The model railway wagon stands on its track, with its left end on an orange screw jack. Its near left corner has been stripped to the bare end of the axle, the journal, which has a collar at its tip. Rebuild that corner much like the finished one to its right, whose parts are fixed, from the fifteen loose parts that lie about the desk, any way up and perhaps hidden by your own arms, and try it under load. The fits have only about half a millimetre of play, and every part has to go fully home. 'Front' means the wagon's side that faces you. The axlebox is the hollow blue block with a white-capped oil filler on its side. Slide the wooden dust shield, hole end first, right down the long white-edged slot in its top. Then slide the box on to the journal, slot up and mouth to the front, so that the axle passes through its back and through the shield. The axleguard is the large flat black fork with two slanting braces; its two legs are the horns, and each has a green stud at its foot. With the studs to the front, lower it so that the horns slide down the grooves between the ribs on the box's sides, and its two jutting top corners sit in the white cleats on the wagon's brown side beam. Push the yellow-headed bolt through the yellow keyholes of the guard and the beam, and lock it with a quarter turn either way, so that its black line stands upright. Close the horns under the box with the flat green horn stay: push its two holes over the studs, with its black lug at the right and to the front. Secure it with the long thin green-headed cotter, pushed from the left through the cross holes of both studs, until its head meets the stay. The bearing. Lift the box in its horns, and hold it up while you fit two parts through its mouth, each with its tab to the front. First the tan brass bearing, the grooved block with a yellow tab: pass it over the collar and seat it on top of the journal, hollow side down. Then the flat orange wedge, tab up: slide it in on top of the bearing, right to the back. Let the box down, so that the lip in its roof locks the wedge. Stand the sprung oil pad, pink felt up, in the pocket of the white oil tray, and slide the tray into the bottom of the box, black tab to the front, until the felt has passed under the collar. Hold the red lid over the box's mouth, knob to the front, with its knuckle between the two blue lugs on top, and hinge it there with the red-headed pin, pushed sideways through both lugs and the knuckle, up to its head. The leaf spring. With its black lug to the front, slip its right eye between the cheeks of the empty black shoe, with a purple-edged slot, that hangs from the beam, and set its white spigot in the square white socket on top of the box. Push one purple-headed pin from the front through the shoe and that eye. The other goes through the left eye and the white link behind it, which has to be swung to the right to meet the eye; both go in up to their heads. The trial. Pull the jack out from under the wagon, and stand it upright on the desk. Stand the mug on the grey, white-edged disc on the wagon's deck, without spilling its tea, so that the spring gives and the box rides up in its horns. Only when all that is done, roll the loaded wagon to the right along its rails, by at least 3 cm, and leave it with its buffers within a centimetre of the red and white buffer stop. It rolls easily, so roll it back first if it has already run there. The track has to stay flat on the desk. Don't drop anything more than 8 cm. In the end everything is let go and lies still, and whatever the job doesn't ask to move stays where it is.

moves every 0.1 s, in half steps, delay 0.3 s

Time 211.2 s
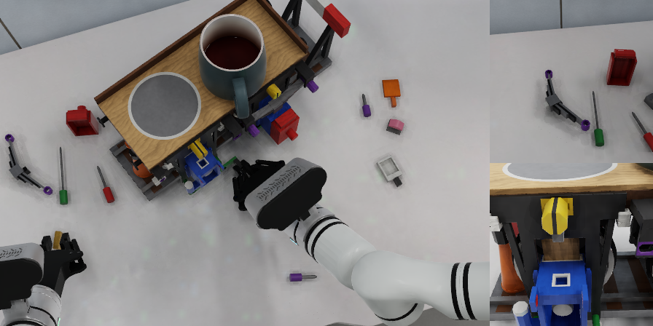C573 R494729318450561562578500562006e580648264 L432719289489575565599501515019e426655184

L500526557
L506526536
L505524519
L503518515
L503516515
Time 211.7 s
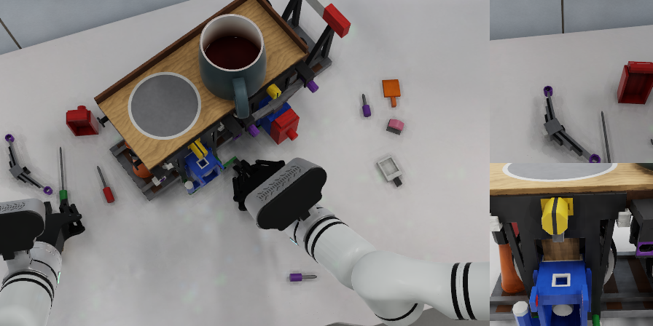C573 R494729318450561562578500562006e580648264 L429726303489575565599501515019e426656197

L501518514e495496517
L502508511e492494513
L497500506
hold
hold
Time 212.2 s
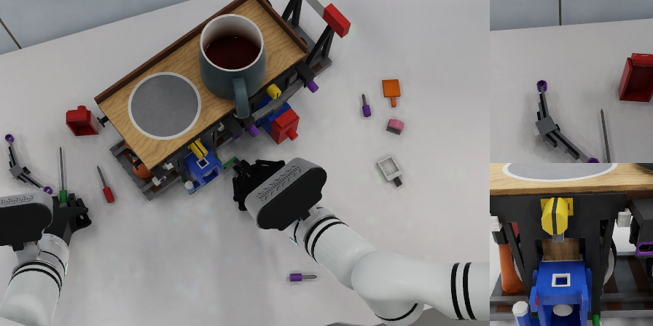C573 R494729318450561562578500562006e580648264 L430731306490575566599500515019e427656201

hold
L500500500500500498482
L500502500500500498482
L500502500500500500491
L500500500500500500491
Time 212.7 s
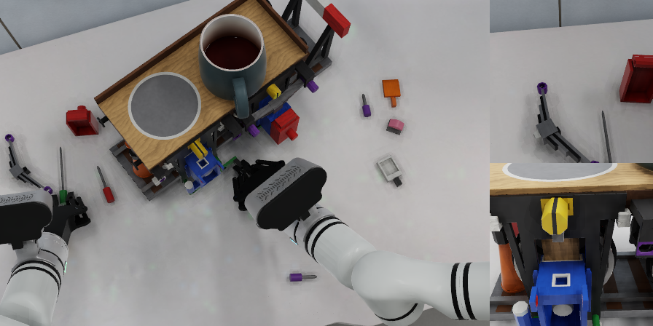C573 R494729318450561562578500562006e580648264 L430731306490575566599500515019e426655201

L505488493500500500491
L513476486
L518460479500514500491
L521450473500528500491
L533468455504554501491
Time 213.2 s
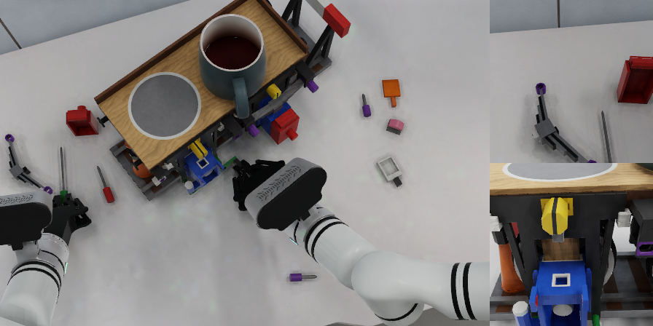C573 R494729318450561562578500562006e580648264 L431729306490575566599500515010e424654200

L552492440506576499491
L543498435504578499491
L530484451508576501491
L521474473510564502491
L523466496514558501491
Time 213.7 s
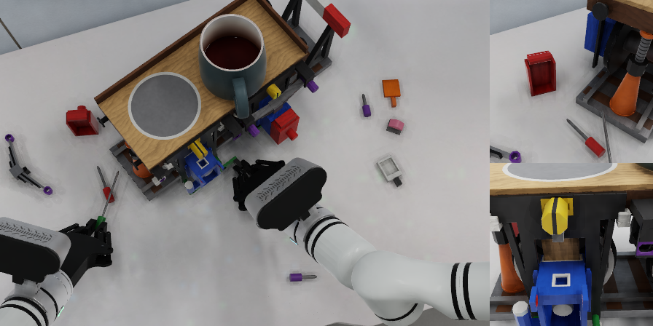C573 R494729318450561562578500562006e580648264 L445724295519574565597498474010e408643196

L535474496512548500491
L532500471506542503491
L519502483502520500491
L509498498500506500491
L504498501
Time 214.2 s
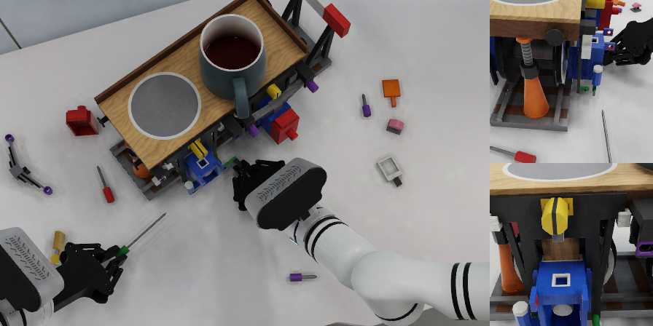C573 R494729318450561562578500562006e580648264 L455722283553571547566500425010e399618218

hold
hold
hold
R498500500498500498495
R498500500495500495495
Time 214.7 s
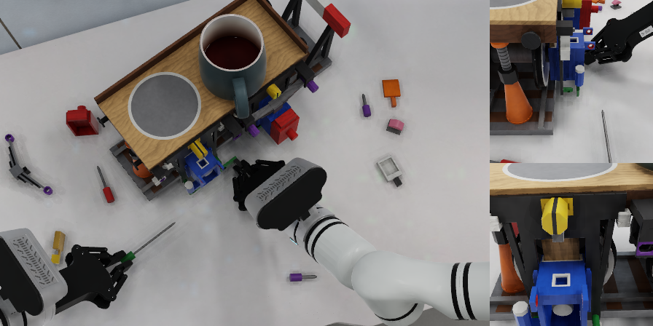C573 R494729318450561562578500562006e580648264 L456723282555571544562500421010e400618219

R498498502
R501498504e502502498
Re503504492
R501502496
hold
hold
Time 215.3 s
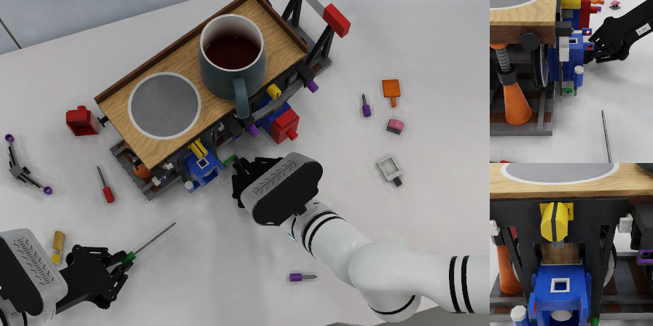C573 R494728319452563561578499563006e579647265 L456722282555571543562500421010e400618219

hold
hold
hold
hold
R495502503500500500508
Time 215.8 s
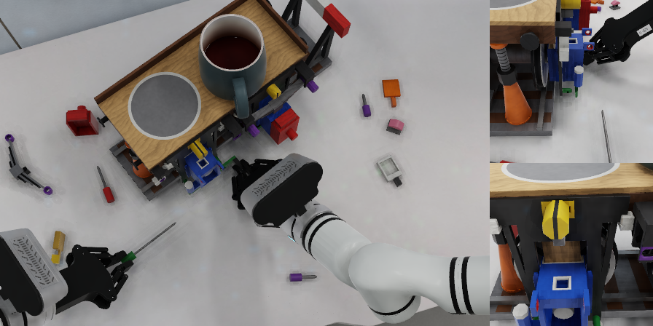C573 R494729318452563560578500563006e579647265 L456722282555571543562500421010e400618219

R492500509
R490500508
R490500508
R493500505e497506493
R496500501e501506492
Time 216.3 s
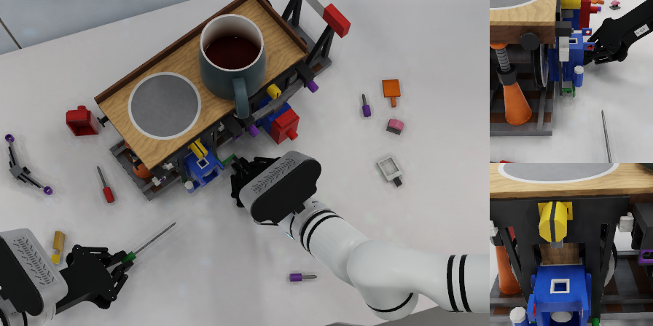C573 R493729319452563560578500562007e579647265 L456722282555571543562500421010e400618219

hold
hold
hold
hold
hold
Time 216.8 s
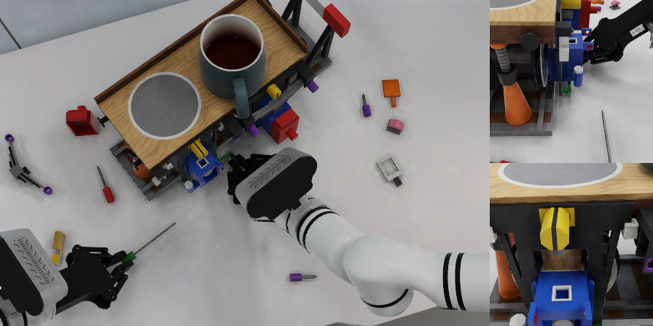C573 R492729320452563560578500562006e578648265 L456722282555571543562500421010e400618219

R497500504500500500490
R495500505
R495500507
R492500509
R495498505
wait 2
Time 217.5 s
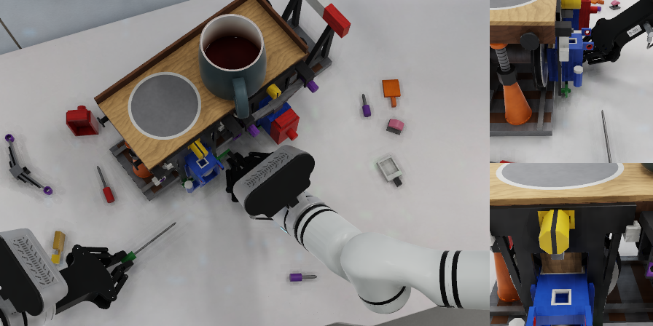C573 R492729321452563561578500563006e577648265 L456722282555571543562500421010e400618220

hold
L499506516
L498514532
L498518542
L502518545
L510514543
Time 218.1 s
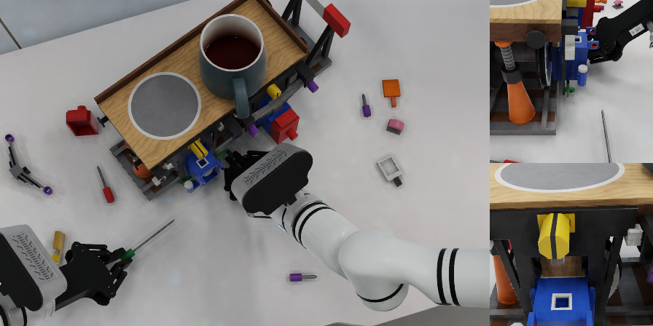C573 R491729321452563560578500562006e576647265 L456723284555571544562500422010e401619221

L519510538e526530515
L522506526e517524505
L518506513
L511502506
L503500505
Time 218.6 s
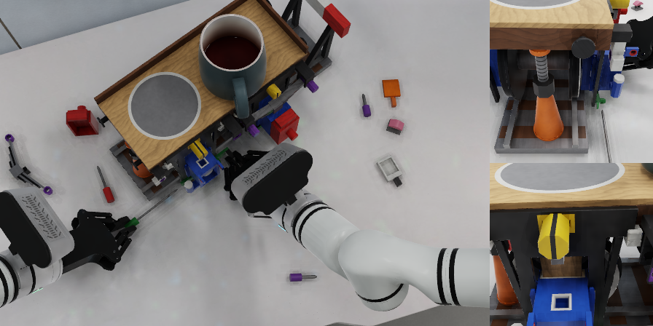C573 R491729321452563560578500562006e576647265 L457727295555571544562500422010e407625226

hold
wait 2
L502500502
L503498505
L507498505
L509498508e501512492
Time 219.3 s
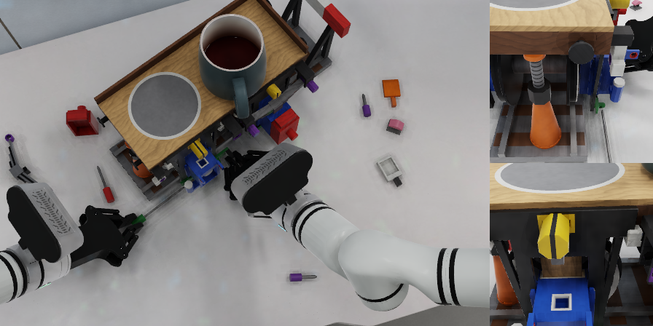C573 R491729321452563560578500562006e576647265 L458727296555571543562500421010e409627227

L511500508e502514490
L508504501
L504502501
hold
hold
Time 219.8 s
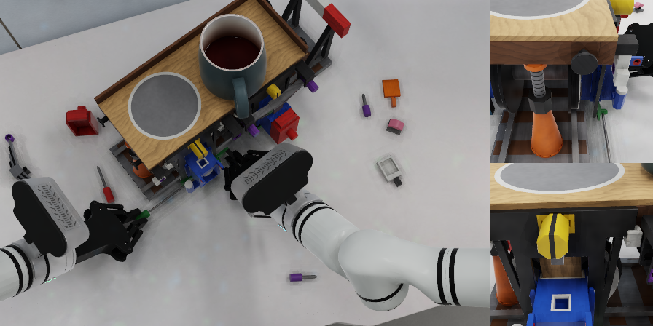C573 R491729321452563561578500562006e576647265 L460727298555571543562500421010e409628227

hold
L509500506
L518500513
L521500516
L521500516e512514502
L521500516e512516500
L520504512
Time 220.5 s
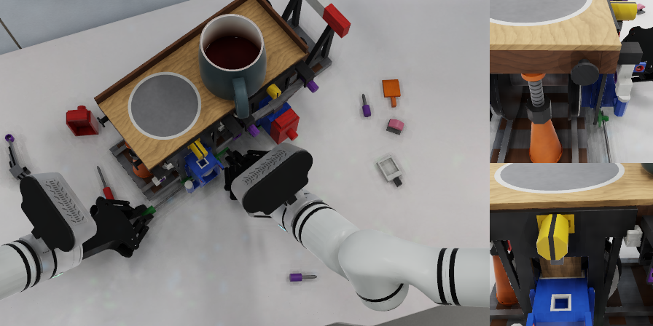C573 R491729321452563561578500562006e576647265 L463727300555571543562500421010e410629228

L520502514
L522502514
L518500512
L516500511
L511500508
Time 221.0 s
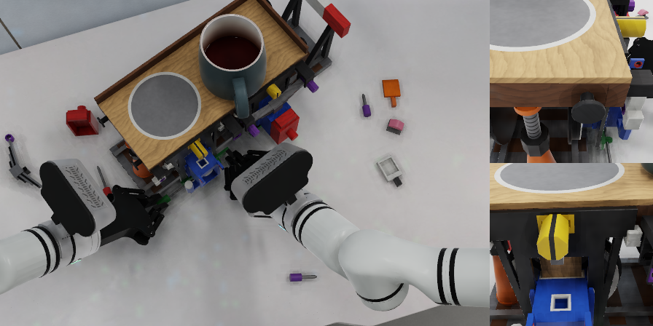C573 R491729321452563560578500562006e576647265 L468727304555571544562500421010e414631230

L511500508e507510497
L509500508e507512495
L511502504
L511502504
L509500506
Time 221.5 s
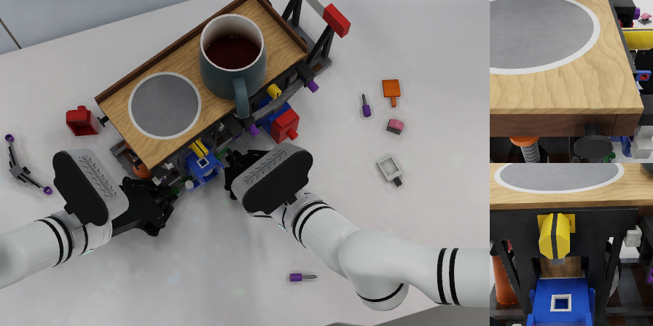C573 R491729322452563561578500562006e576647265 L471727307555571544562500421010e416632232

L506500503
hold
hold
hold
R498500500500500500514 L502500498502500500514
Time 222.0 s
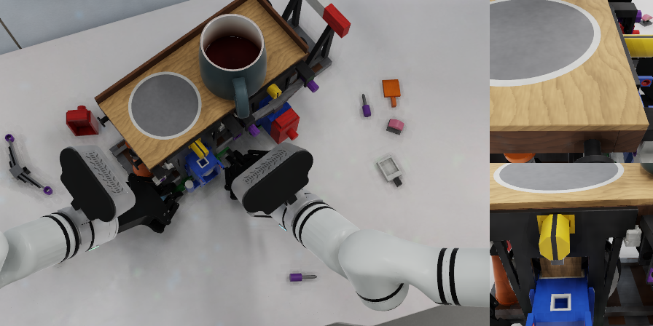C573 R491729322452563561578500562006e576647265 L472727308555571544562500421010e418633232

R498500500500500500505 L502500498502500500508
L502500500500500500505
R506502503 L496500501
R506502503
R504502503
R504502503 L496500501
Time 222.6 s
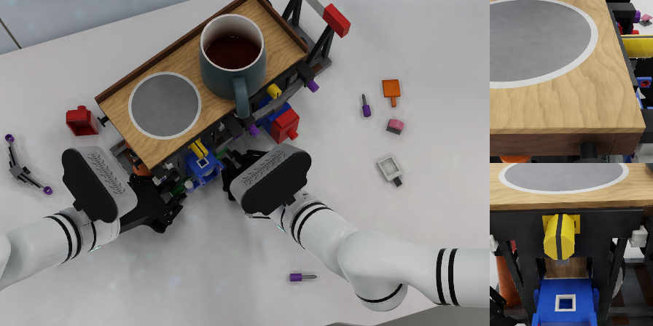C573 R491729321451563560578500563011e576647265 L473727308555571544562501421018e418633232

hold
hold
R508492491 L489488494
R515482483 L480476486
R526470470 L454466475499506516500
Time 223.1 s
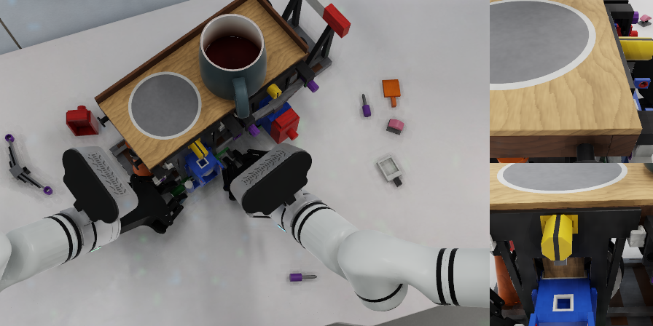C573 R491729321452563560578500563011e576647265 L473727307555571544562501421018e418633232

R533460463 L437460468496514534500
R537458466 L423456478494524556500
R538458470e550496481 L419458485493532572500e523368563
R529468477e539500477 L427454487492544576500
R522478482 L416464472482550584500e556428551
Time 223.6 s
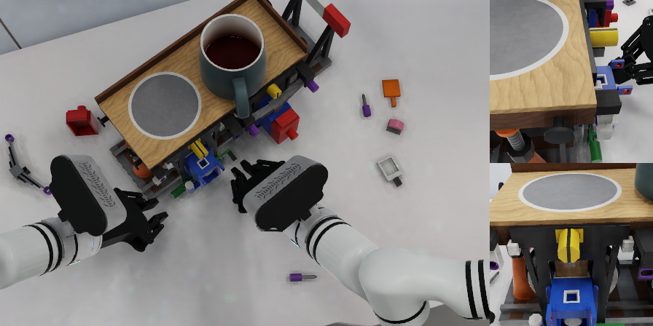C573 R495721314451563560578500563011e584646265 L464723299546581536556504418018e411618235

R514490492 L411462477479550581500
R505498497 L429466475477542571500
L446476472477534557500
L460480476477530547500
Re504506489 L469486480481520535500
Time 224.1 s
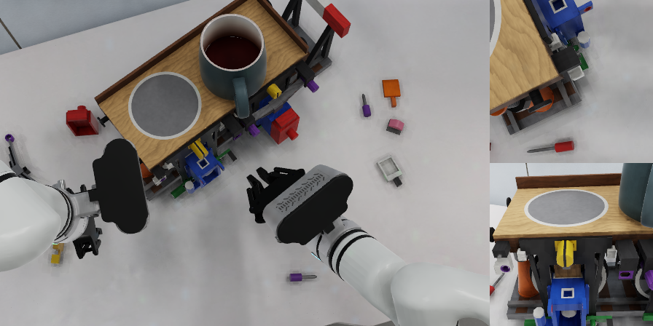C573 R500715310452563561578500562011e591645262 L444714292494599514517515403018e422598248

Re505506487 L480492486487514524500e529532509
L491498492494508513500e508526501
L495502493497502506500
hold
hold
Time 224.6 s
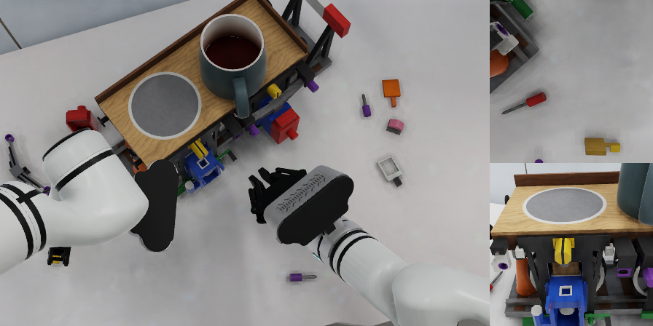C573 R500715310452563561578500562011e591646261 L435709288464593503495502400018e435600254

hold
hold
hold
hold
L500500500500500500539
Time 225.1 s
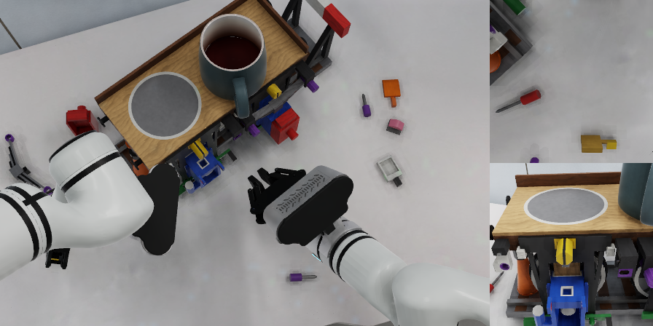C573 R500715310452563561578500562011e591646261 L434709287462592502495500400018e436601254

L500500500500500500539
L500500500500500500527
L500500500500500500508
hold
hold
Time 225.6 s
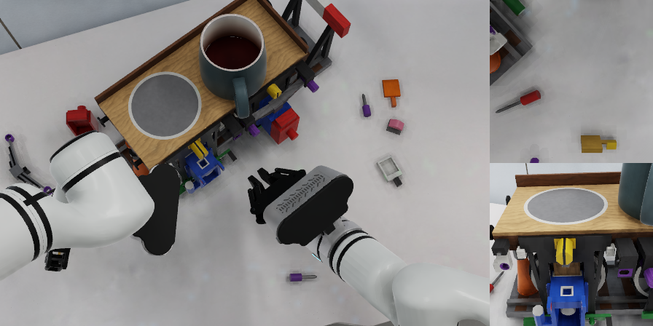C573 R500715310452563561578500562011e591646261 L434709286462592502495500400052e436602254

hold
L498524502
L496548501
L495570495
L497578495e501584484
L497564495e495578481
L488550486
